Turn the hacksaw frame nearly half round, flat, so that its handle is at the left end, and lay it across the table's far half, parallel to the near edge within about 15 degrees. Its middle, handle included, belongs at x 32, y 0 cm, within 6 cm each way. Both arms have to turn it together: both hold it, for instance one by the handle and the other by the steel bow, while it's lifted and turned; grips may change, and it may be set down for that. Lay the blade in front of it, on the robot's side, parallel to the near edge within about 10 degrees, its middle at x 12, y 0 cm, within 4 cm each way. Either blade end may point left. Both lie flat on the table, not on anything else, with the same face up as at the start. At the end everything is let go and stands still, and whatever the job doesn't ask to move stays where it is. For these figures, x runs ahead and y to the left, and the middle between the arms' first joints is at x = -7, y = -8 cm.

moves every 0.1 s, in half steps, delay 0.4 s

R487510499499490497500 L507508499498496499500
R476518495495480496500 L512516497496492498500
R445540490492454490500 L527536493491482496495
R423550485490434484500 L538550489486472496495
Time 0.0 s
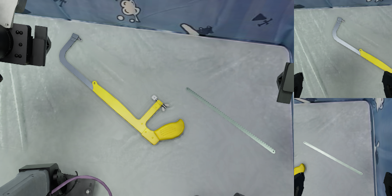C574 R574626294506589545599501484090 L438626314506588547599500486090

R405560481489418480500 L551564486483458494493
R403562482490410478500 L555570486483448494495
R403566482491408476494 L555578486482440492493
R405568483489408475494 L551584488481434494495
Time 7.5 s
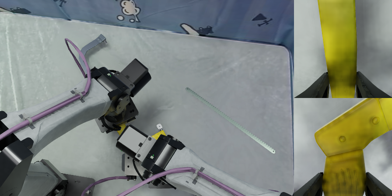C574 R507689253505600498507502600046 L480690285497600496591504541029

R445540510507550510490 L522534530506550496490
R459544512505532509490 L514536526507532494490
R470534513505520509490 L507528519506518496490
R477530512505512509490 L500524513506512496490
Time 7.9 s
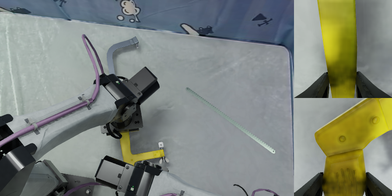C574 R498692245505600497540500592046 L484693284498600496600502507029

R479524512506508507490 L499516513505508498490
R481520513506506507490 L498512510505506498490
R482514511506506507490 L498506510505506498490
R483508512506506507490 L496502509504504500490
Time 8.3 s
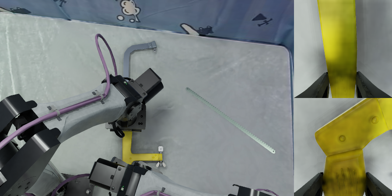C574 R496698245504600497548500588046 L485699286498600497600502499029

R482504510503506508490 L495500506
R485504509504504506490 L495500506
R485502509504504506490 L495500506
R485502509502504505490 L495500506
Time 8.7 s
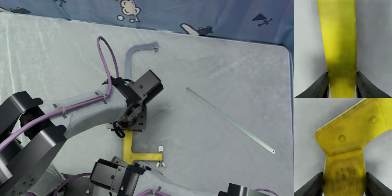C574 R497700245505600499548499588046 L485700286499600498600501498029

R486502507502504505490 L496498505
R488502508502504505490 L496498505
R489500504
R492500503
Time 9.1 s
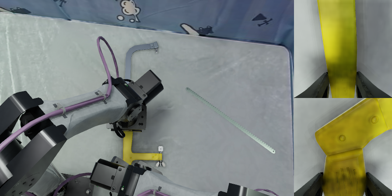C574 R496700245504600499549499587046 L485700286499600499600501498029

R492498503
R495498502
R495498502
R495498502
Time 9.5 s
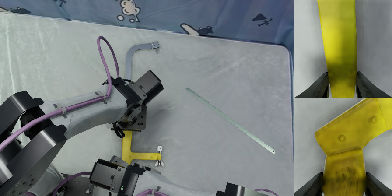C574 R495700246503600500550499587046 L485700287498600500600502496029

R497498501
hold
hold
R497498501500498500522
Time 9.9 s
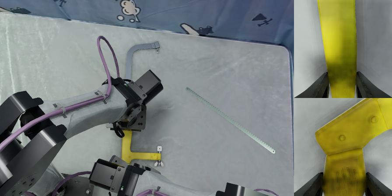C574 R495700246502600500550499586046 L485700287498600500600502496029

R497498501500498500522
R500498500500498500517
R510500498
R512500497
R512500497
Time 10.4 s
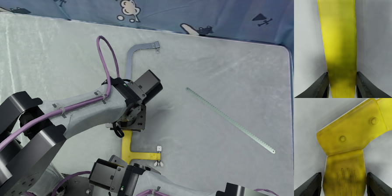C574 R493700246499600501550500586066 L485700287499600500600501495029

R512478497
R510456498
R542434499
R572424500501502498500
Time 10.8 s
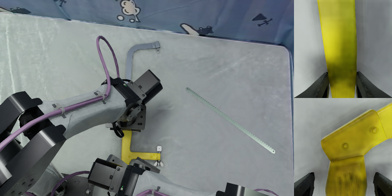C574 R493700246499600501550500587067 L485700287499600500600501495029

R627450516498516495500
R666486527494528489500
R679514551492538483500
R664518564493536486500
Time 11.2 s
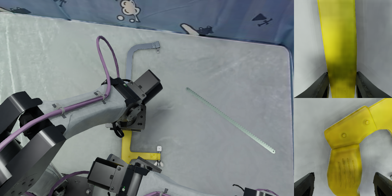C574 R495691247496600502550501586067 L485700287499600500600501495029

R645514577495532491500
R638514583496526494500
R608514600495522496493
R578514619495520496493
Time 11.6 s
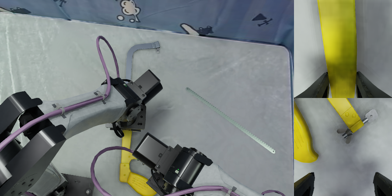C574 R523688260498600502573500568067 L485700287499600500600501496029

R518506649501522498491
R478502668506526501495
R454502668506534501493
R449504659503544499495
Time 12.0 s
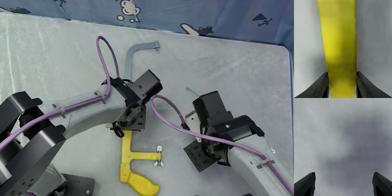C574 R541690276501600496586501550060 L485700287499600500600501496029

R444506651501550498500
R442506641496552498500
R429510626494554499500
R416512611490554498500
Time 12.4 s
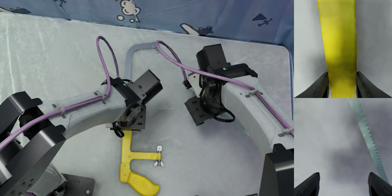C574 R535689306500600501593500537052 L485700287499600500600501496029

R389514575488552497500
R368516543486548496500
R354518493485536495500
R347520463485526495500
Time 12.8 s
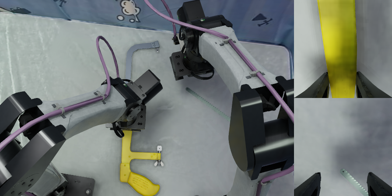C574 R524689330499600505598500518052 L485700287499600500600501496029

R371528450484520493500
R393536455485516493500
R442548467488516492500
R480556476488514492500
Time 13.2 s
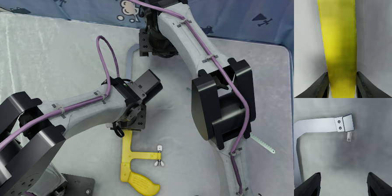C574 R496688337497600504600503504052 L485700287499600500600501496029

R507560484490512493500
R511564490492510494500
R510568492492508494500
R506564496495506496500
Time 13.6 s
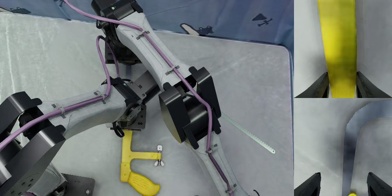C574 R483691333498600502600502501052 L485700287499600500600501496029

R505554498495506496500
R506546496495506496500
R508538497495506496500
R506534496495504496500
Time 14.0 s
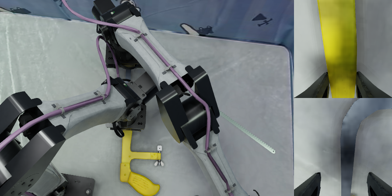C574 R483695332499600501600501500052 L485700287499600500600501496029

R507534494495504496500
R509534495495504496500
R509532495495504496460
R507522494495504496460
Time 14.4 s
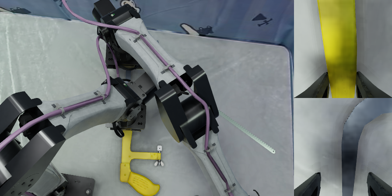C574 R483697332499600501600501499052 L485700287499600500600501496029

R505510498499502497473
R502504501500500500490
R502504501500500500490
R500504500500500500490
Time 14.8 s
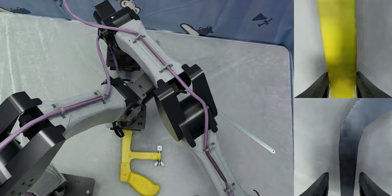C574 R484701331500600498600500498017 L484700287498600500600502497029

R501504498
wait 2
R503504499
R503504499
R503504499
R503504499
R503504499
R503504499
R503502499
R503504499
R503504499
R503502499
R503486499 L502484501
R503468499 L502466501
R520438505500512500490 L503436508501514498490
R536410512503524499490 L504410515501524498490
R568418524504544500490 L505424533503546499490
R588436534507560499490 L503446547506560501490
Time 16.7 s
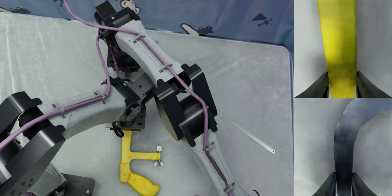C574 R484700331501600497600499497017 L485698286499600498600501496029

R598462536507570499490 L500472562507572499490
R599476534504574500490 L499486570504576500490
R592484535507574499490 L498494582504578502490
R587484535507576499490 L498494591504578502490
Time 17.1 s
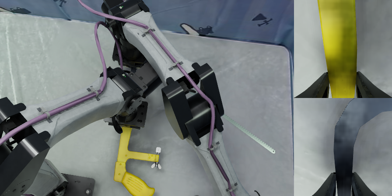C574 R493692332501600496598498480017 L485689289500600497598500478029

R579480534508576497490 L497494598504578500490
R573478533508576497490 L496492604504578500490
R565478527508576497490 L497492608505580498490
R558478522506578496490 L498492611505580498490
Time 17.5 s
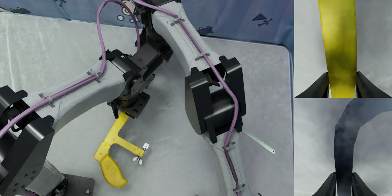C574 R511691337499600495580497440017 L485688301500600496579498439029

R545476516506578496490 L497492613503580497490
R536476512504578495490 L496492615503580497490
R523476508504578495490 L494492614502580496490
R514476504502578495490 L493492611502580496490
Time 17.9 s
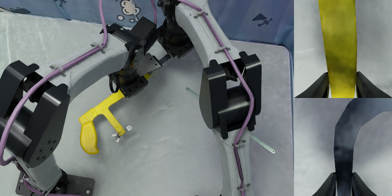C574 R520691341498600496555498417017 L484688315499600497554499416029

R498490499502576496490 L489506605500576496490
R488502497502572496490 L490520599500574496490
R487522494500552496490 L495540564498552495490
R487536490498530495490 L497554530495532496490
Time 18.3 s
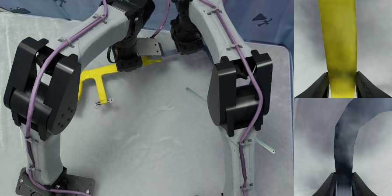C574 R526691344497600498513498401017 L482688336498600499512499401029

R490534489497514497490 L502552505495514496490
R493532490497506497490 L505548498495506496490
R494526493 L505542494495502496490
R494522493 L505540494495502496490
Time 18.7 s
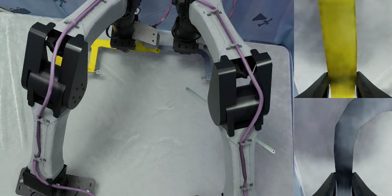C574 R525695344498600500488500401017 L481693347499600501487500401029

R494516493 L504532491495500498490
R493512490 L505528489493500497490
R494510489495502498490 L503526488493500497490
R494508489495502498490 L503524488492500498490
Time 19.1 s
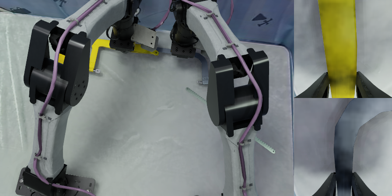C574 R525698344498600501486501401017 L481696348499600502485502401029

R494508489494500499490 L504524486492500498490
R494508489494500499490 L504522486492500498490
R496504489 L501520487493500497490
R495498491 L501512489495498498490
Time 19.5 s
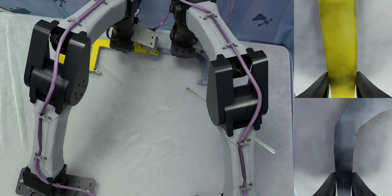C574 R525699345499600502486501401017 L481697348499600502485502401029

R496494494 L502506492
R496492498 L502504495
R496492498 L502502496
R496492498 L502502496
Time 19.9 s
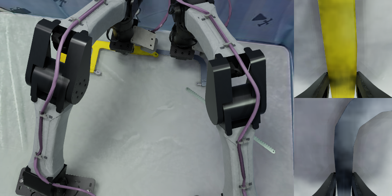C574 R525701343499600499486499401017 L481699347500600500484500401029

R497492501
R497494503
R497492503
R498494504
